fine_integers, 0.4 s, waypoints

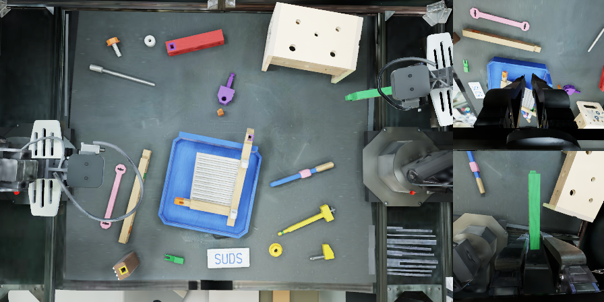R 150 -348 245, 6 25 -97, 98 17 10, 14. L -5 252 249, 1 -25 -97, 100 0 1, 6. Camera -4 -1 859, 5 -2 -100, 1 -100 2
15042,-34805,24485,-19169,-23101,-3503,1369,-465,25189,24887,20807,20818,-2549,636

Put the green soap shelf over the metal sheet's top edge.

10271,-28010,30419,-20579,-22753,-4823,0,-472,25194,24878,20808,20818,-2548,544
